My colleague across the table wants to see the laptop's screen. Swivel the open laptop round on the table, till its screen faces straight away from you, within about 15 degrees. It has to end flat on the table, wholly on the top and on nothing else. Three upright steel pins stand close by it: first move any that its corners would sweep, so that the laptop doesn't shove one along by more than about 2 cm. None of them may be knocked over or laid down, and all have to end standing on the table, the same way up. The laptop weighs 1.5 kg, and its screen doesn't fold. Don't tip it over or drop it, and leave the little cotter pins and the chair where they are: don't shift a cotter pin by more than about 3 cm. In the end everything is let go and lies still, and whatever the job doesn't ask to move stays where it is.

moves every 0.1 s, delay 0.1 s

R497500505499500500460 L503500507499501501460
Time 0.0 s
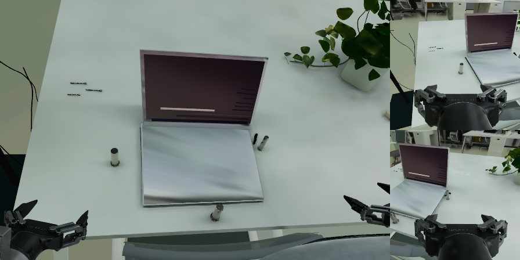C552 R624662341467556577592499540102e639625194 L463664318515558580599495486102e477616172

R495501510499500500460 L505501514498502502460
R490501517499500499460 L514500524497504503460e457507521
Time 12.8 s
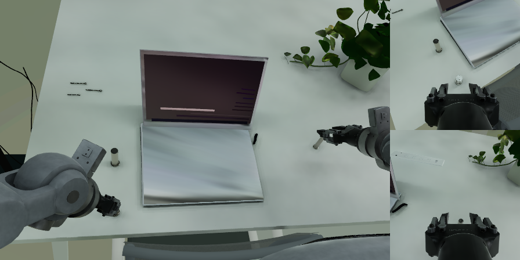C552 R629685404488568572594484531050e688595284 L480682329516592537592500461051e411575243

R481480501510487491500 L501488498
R479481501510487490500 L501495501
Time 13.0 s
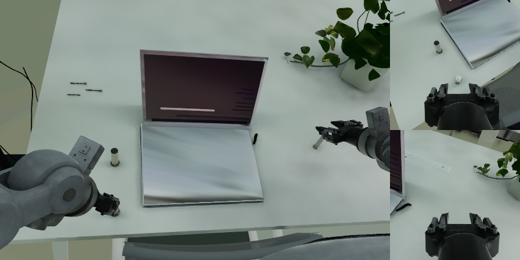C552 R626682405486564575590477536050e688594284 L480680328516591537592500461051e411575240

R478483501509487490500
R476483502509487490500
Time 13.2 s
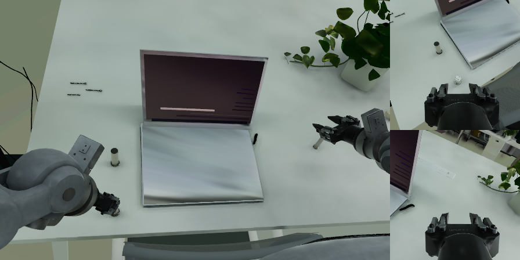C552 R622678405483560578584468543050e689594284 L481680328516591537592499461051e411575240

R476483503510487489500
R474485502510487489500e498507501
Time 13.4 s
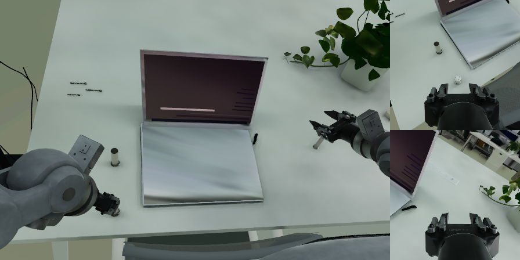C552 R616673406479554582575455548050e688594284 L481680328516591537592499461051e411575240

R474486501509487489500e498508501
R475487501509488489500
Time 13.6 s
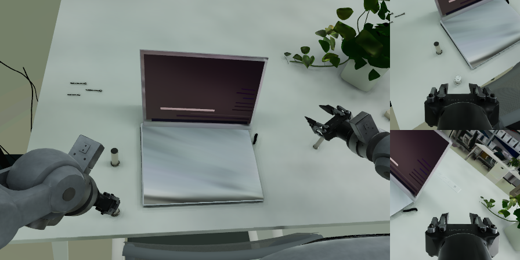C552 R611670406476550583566446552050e688596285 L481679329516591537592499461051e411575240

R476487503510489489500
R476488503509488489500
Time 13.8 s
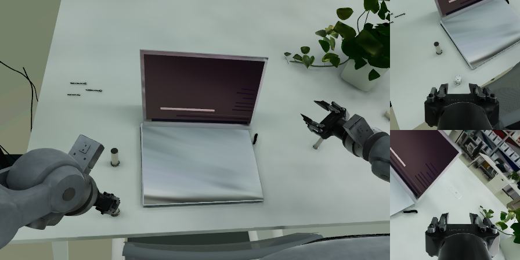C552 R607668407474546585559439552050e688596285 L481679329516591537592499461051e411575240

R477488503509488488500
R479487504510489488500
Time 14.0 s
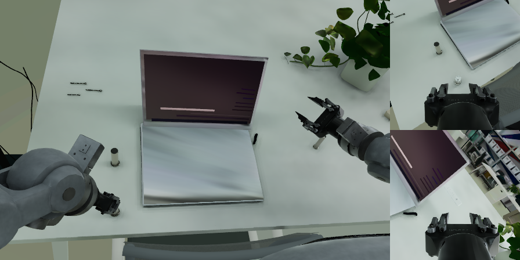C552 R602665407470543585549430552050e687597286 L481679329516591537592499461051e411575240

R478489502510489488500
R479489503510489488500
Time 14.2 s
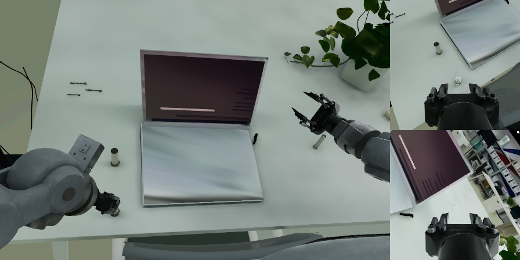C552 R597662408465538586536421549050e686597288 L481679329516591537592499461051e411575240

R481489503509489488500
R482489504509489487500
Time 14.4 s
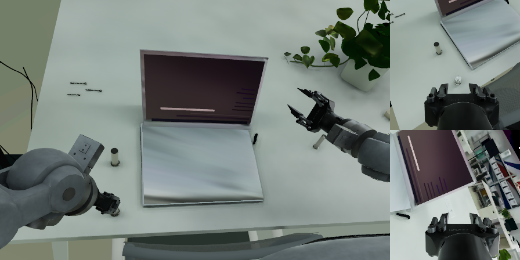C552 R594660408462535586527416547050e686598289 L481679329516591537592499461051e411575240

R483489504510490487500
R483489504510490488500
